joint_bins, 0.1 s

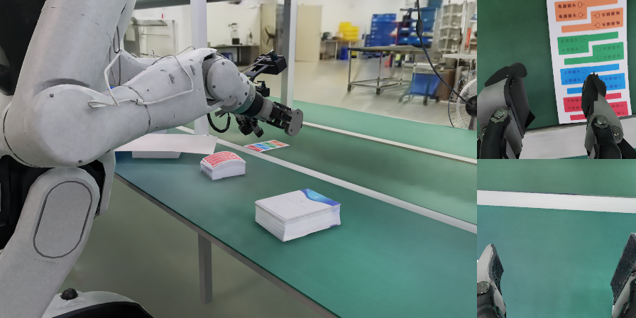R joints -114 -71 87 -135 -79 12 39, 384 -236 169, 88 6 -47, 7 -100 1, 100. L joints 47 -96 -74 -53 84 6 -51, 614 117 43, 58 -9 -81, -16 -99 -1, 45. Camera -267 -864 370, 60 73 -31, 77 -64 0

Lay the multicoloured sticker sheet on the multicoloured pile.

128 128 128 128 128 128 128 213 120 126 127 144 127 127 129 93
